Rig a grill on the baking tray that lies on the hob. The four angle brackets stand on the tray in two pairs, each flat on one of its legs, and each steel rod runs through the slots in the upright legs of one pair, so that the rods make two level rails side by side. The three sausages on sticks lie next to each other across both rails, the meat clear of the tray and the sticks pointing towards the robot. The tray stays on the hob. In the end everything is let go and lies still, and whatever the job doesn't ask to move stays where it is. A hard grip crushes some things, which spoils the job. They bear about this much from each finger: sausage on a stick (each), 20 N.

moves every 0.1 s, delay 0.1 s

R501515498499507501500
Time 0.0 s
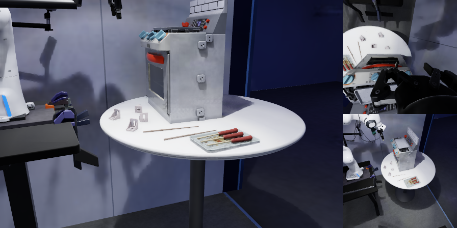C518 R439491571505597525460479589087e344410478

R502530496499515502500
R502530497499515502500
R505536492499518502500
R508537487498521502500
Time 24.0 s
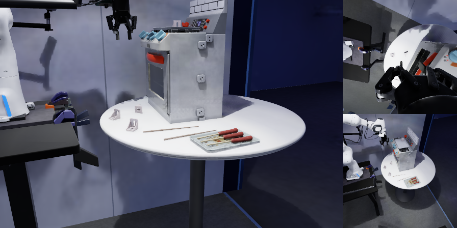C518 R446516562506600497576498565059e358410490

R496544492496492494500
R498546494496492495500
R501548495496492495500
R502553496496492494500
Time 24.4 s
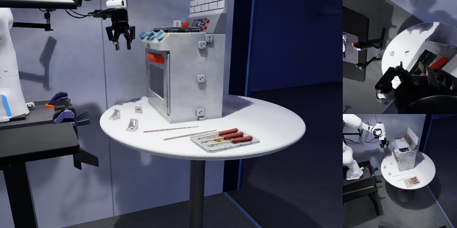C518 R446527561509599494571498571059e362411492

R501544497497494495500
R501546498497493496500
R504546499498493496500
R506551499497492495500
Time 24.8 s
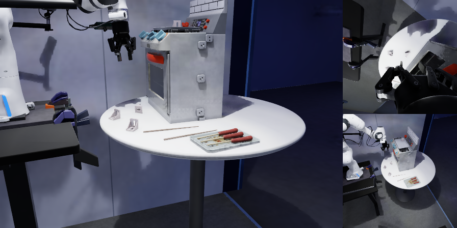C518 R448539561512599490566499575059e370413495

R503542499498494496500
R504544499499493497500
R506545499499492497500
R510549500499491496500
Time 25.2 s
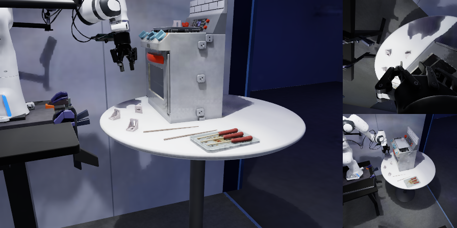C518 R450551560515598488561500579059e379416498

R507540501500493497500
R506542504500493497500
R507544506500492497500
R507545507500491497500
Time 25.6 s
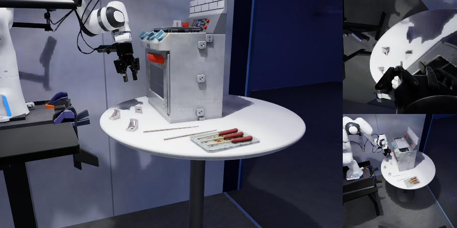C518 R454562558519597486557501582059e388420501

R503539508501492498500
R502537508502493499500
R501531508502494499500
R500527507502495499500
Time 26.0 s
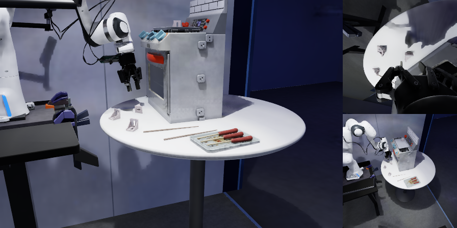C518 R457572558520597485553502585059e395425504

R498524507502495499500
R497521508503495499500
R495517508503496499500
R494515508503496499500
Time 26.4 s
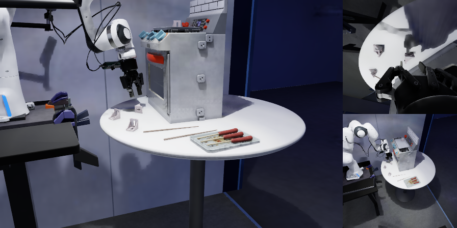C518 R459578557521596484551503586059e399429507

R494513508503496499500
R493513508503496499500
R493513508504496499500
R492511508504497499500
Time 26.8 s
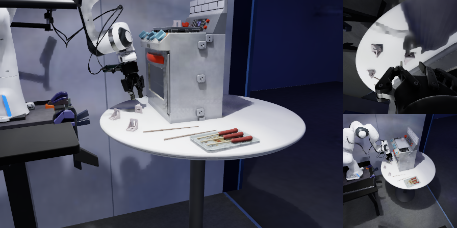C518 R460581557522596484549503587059e401431508

R491508508504497500500
R490505508504497500500
R490503509504497500500
R490502509504497500500
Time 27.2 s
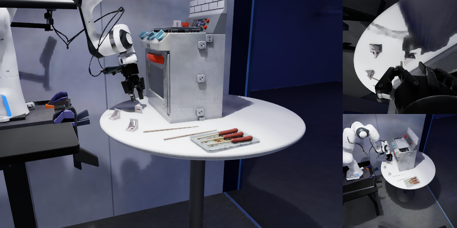C518 R460583557523596484549503587059e402432509

R490502508503497500500
R489503506503498500500
R490502502
R492501500
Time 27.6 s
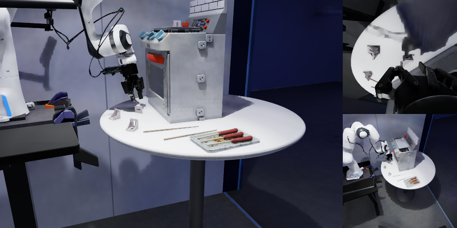C518 R459584560523596488547500588059e402433509

R496499498
R499498498
R501497498
R501497498
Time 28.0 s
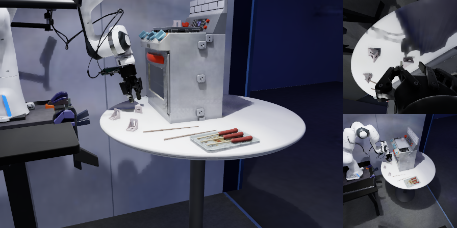C518 R458584559523597488547500588059e402432509

R501497498
R500497499
R500497499
R500497499
R500498499
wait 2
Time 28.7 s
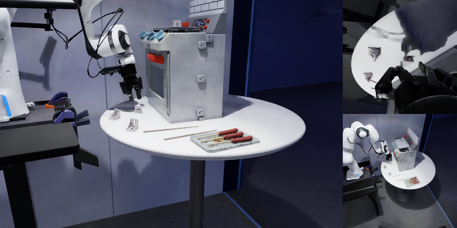C518 R458583559523597488547499588059e402432509

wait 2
R501508499499501501500
R502513499499503501500
R502515499499503501500
R503518500
R504519501
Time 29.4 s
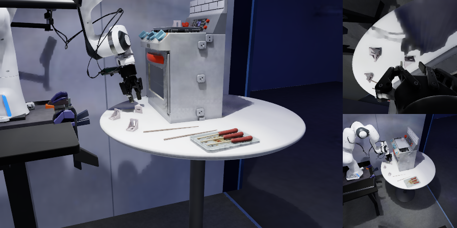C518 R458585557522597487549500587059e402433509

R505519503
R506516506
R507516508
R508517508
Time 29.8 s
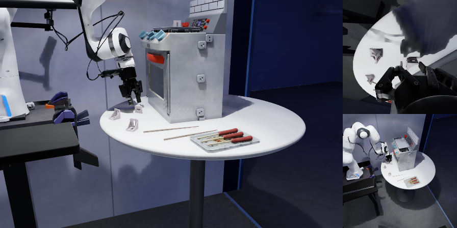C518 R457587556522597486550501587059e403434510

R508516508
R507516508
R507517507
R506516507
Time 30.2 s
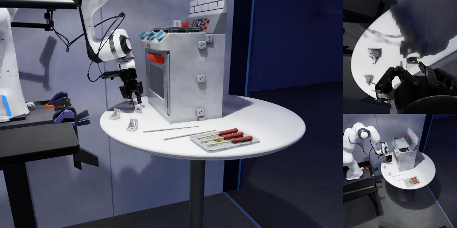C518 R458589556522597486550501587059e404435510

R505515507
R505512508
R506510508
R506509509501500499489
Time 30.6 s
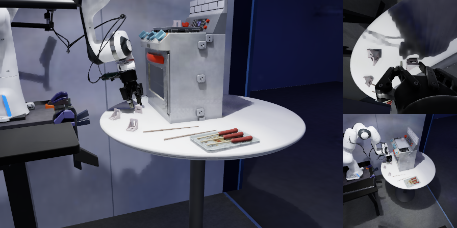C518 R458590556522597486550501587059e405436511

R506509508501500499489
R505508507501500499492
R503507505
R502504503
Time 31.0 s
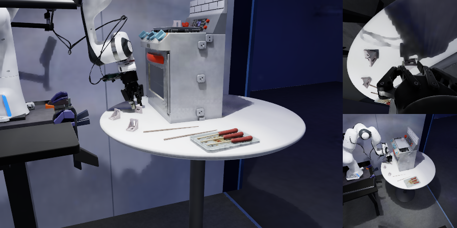C518 R459592558522597487550500587048e406437512

hold
hold
R500497499
R499497499
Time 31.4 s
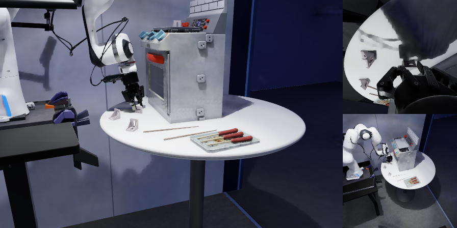C518 R460593558523597487550500587048e407439513

R499498499
R499498499500500500483
R499498499500500500483
R499498499500500500487
R499498498500500500489
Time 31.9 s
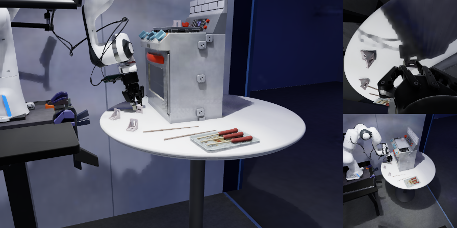C518 R460593558523597487550500587042e406438513

R499498498500500500489
R499498498500500500489
R499498499
R499498499
R499498499
R498498499
R498498499
R498499499
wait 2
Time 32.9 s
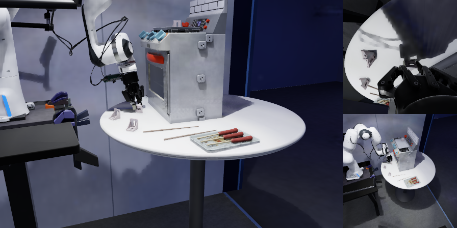C518 R460592558523597487550500587042e406438512

hold
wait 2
R498497502500504500490
R495493503500508500490
R491494506500516501490
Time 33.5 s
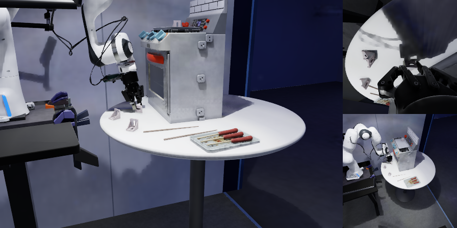C518 R460592558523597487552499586042e406438513

R486495508499521501490
R483497508498525501490
R482498508497527501490
R482498509497528501490
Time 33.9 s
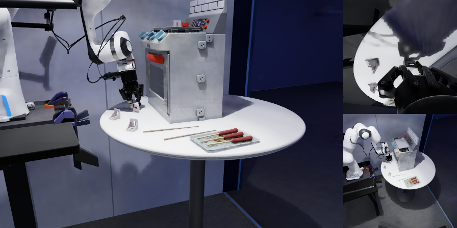C518 R456591560520597485566498575042e404437514

R484499509497528501490
R486499510497528501490
R486499510497528501490
R487500511497528501490
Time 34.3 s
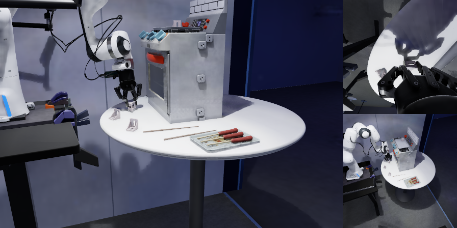C518 R451590562514597480586498551042e402437516

R487501511497527501490
R490502509498520501490
R493506507498514501490
R495509505498510502490
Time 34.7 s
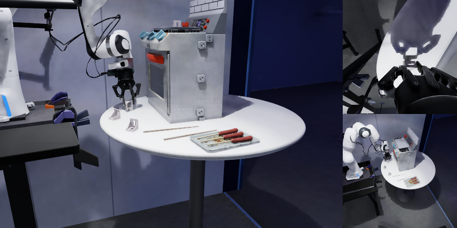C518 R448590565510597478595498532042e401437518

R496510504497507502490
R497510503497505502490e501509512
R498509504497503502490e500509512
R499508504497502502490
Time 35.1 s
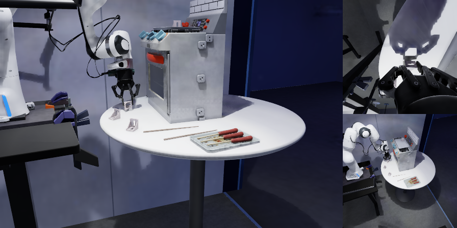C518 R446591564509597477596498528042e401437519

R500507505498501502490
R502507504498501502490
R502506503498501502490
R502505502
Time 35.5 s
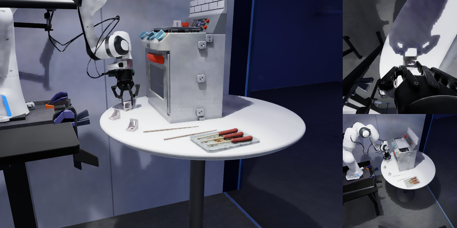C518 R446591565508597476597499526042e400438520

R501503501
R501501500499499501514
R500499499500499500512
R500498499500499500512
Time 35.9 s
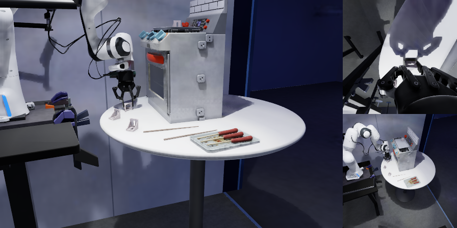C518 R447593566507597475597500526047e401439521

R499498499
R499498499
R499498499
R499498499
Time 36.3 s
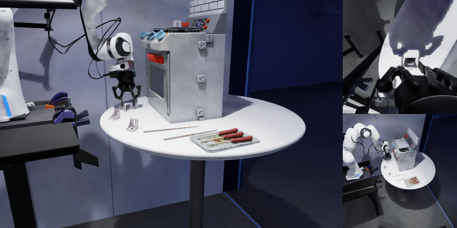C518 R447592566507597475596500527055e401439521

R499498499
R499498499
R499498499
R499498499
R499498499
R499498499
R500499497507500502500
R500500495514500504500
R501501495521500506500
R500500495525501507500
R499499496526501507500
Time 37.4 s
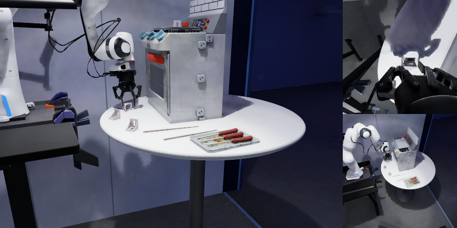C518 R448593565503599489596500527055e404438515

R498498499527501507500
R497497501527501507500
R497497504527501507500
R498499506527501507500
